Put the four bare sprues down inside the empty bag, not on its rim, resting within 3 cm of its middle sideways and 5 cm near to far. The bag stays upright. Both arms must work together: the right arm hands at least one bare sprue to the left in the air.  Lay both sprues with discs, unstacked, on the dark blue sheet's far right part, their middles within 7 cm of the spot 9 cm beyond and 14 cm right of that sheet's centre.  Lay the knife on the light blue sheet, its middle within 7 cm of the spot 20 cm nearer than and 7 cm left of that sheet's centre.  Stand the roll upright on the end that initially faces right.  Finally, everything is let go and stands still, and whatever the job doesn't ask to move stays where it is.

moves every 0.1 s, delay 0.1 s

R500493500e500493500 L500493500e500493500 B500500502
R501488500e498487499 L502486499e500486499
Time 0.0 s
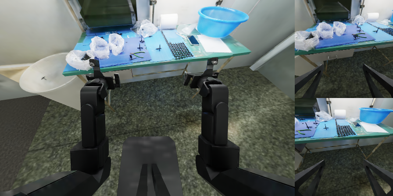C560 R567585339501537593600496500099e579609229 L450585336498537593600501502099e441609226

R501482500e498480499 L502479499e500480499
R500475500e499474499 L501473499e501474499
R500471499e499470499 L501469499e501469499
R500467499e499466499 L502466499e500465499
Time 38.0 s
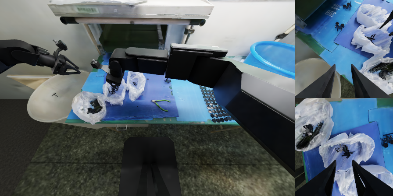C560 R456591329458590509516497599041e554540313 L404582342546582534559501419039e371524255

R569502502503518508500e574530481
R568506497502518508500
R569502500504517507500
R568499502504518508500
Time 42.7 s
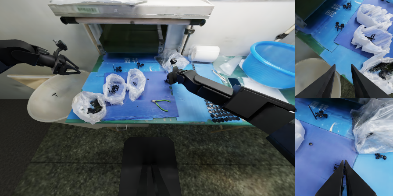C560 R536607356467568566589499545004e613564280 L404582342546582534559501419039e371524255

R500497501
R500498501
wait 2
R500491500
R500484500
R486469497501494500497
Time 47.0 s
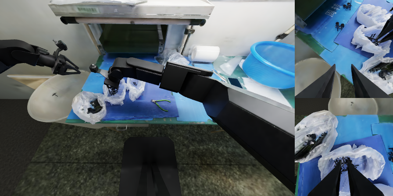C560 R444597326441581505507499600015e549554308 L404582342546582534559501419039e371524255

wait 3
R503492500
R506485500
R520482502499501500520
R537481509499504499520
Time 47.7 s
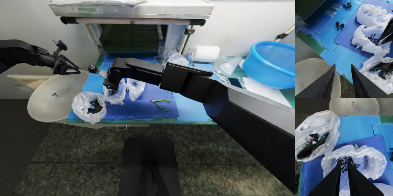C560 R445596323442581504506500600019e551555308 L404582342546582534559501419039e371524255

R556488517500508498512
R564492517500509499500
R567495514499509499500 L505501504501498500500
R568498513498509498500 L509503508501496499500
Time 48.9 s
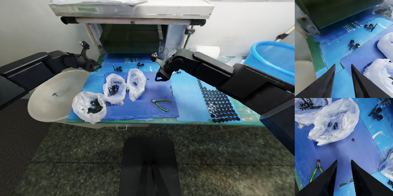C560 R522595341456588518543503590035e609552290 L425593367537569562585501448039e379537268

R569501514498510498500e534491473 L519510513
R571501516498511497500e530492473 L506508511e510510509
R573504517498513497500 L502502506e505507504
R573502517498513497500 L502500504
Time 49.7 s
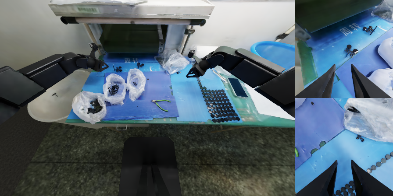C560 R573598350467592523563504577035e629544274 L429596371539568562584501446039e383542272

R576497519499513497500e509491490 L503500501
R577492521500513497500e507491493
R577494521500514498500
R579496518499514497500
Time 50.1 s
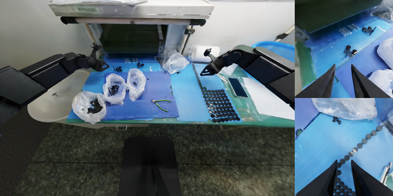C560 R595599355472593524571503570035e631541271 L430596371539568562584501446039e384542272

R580494519499514496500
R579493519500514497500
R570496518500514498500
R560501516498513498500
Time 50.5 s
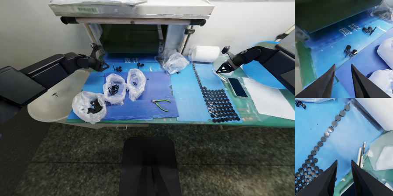C560 R625599360481594527581500559035e631536275 L430596371539568562584501446039e384542272

R538509515499509499500
R525496515500507501500 L501482500
R514509507499505500500 L500499500
R509499508500506500500e478488526 L502491501
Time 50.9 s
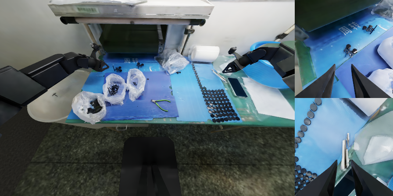C560 R638602365484595527585499553035e622531287 L430597371539569561584501446039e384542272

R505502500498503500500 L500496499
R504502502 L501501500e499508498
R502494508e499501503 L503493500e497507497
R500501506e499507502 L502497499e497510497
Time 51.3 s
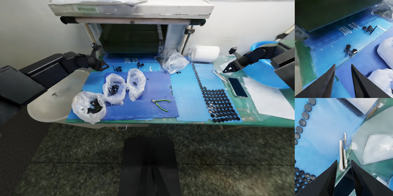C560 R641604364487596525586498551035e617529292 L429596371538569561585500447039e384543272

R496502507 L504498500
R496505508e498510502 L506508497e499510499
R497504508e498508502 L503510497e499509499
R497502507 L501508497e499507499
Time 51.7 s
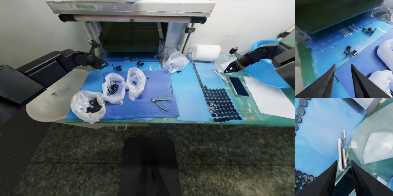C560 R640604364486596525586499550035e617528292 L430595371539569561585500447039e383543272

R497499508 L501502499e499504498
R497498506
R497497505 L500494500
R498497504 L500494500
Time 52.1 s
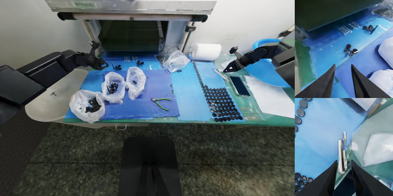C561 R641603363485595526586500551035e619528290 L431594367538569562585500447039e386543267

R498496504 L501495500
R499496505 L501496500
R500496504 L501497499
R500500503
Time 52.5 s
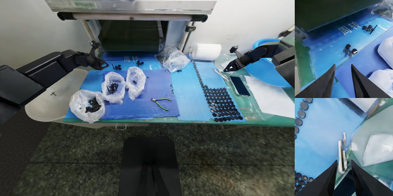C561 R641601364485595527586499551035e619527291 L432594366538569561585500447039e386543267

R499504499
R499503499
R499503499
R499503499
R499503499
R499503500
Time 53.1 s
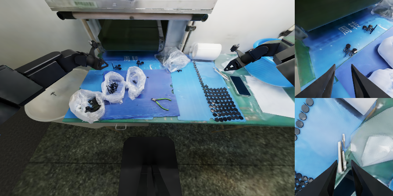C561 R641600364485595527586499551035e618527291 L431593366538569561585500447039e386543267

R500502500
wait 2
R498507499500499500500 L505506505
R496506499500497500500 L509504510
R497509497499497500500 L507505509
R499513497 L504508508
R498511497498497499500 L503509511e507512509
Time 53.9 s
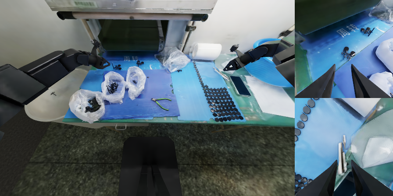C561 R640601364483595528585500552035e618527291 L435593368540568562584500446039e387543268

R498513500e501514499 L503511511e507515508
R498517500e500515499 L503518508e507517507
R496513501500498500500 L506517511e509517509
R496512499 L504513510
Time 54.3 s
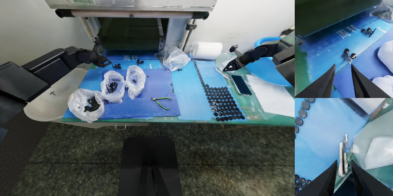C561 R636606368484595527585499553035e614531296 L432596377540568562583502445039e383547278

R498515501e500512500 L503518506e506515506
R499509502e500510500 L502512509e506514506
R499508503e500510500 L501515507e506516505
R498511502 L501517506
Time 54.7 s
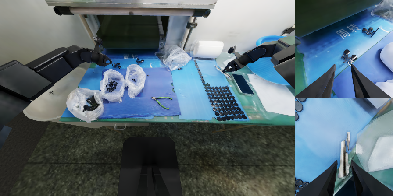C560 R640602368484596524583499556035e619527296 L438591376539568562584501446039e391544275

R498504504 L502511506e505512505
R498505505 L502514506
R497506504 L502514505
R499508505 L499517503
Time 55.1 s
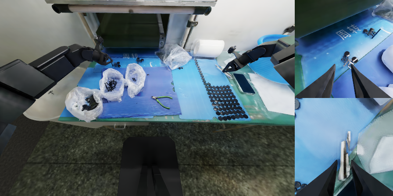C560 R637606367484596524583500556035e616531295 L436595376538568563585501447039e389548275

R498506502 L500513504
R499509504e500510500 L500515504
R498505505 L502513505
R499508504 L502515505
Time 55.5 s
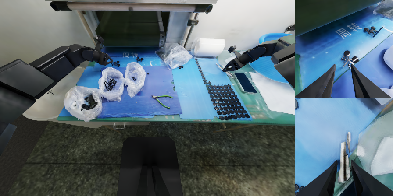C560 R637604367484596525584500554035e615529295 L437594379539568561584501445039e388547279

R499502503 L502508505
R500506504 L500511505
R499503503 L501505506
R499508503e500508499 L501509506
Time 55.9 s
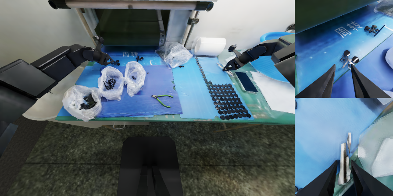C560 R636603367484596525584500555035e615529295 L437594380539569561584501445039e389547280

R498508502501499500465 L501510505499499499461
R499507502501500500465 L500508505500499499461
R500507499499500500479 L499506504500499500475
R500507498499500500479 L499505503499499500495
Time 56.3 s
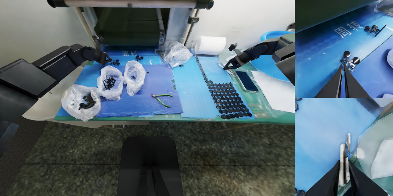C560 R637599366484595527584499554022e615525293 L438591379540568561583501445004e389544279

R500506499499500500479 L499504503
R500506498 L499504503
R500506499 L499504503
R500506499 L500504503
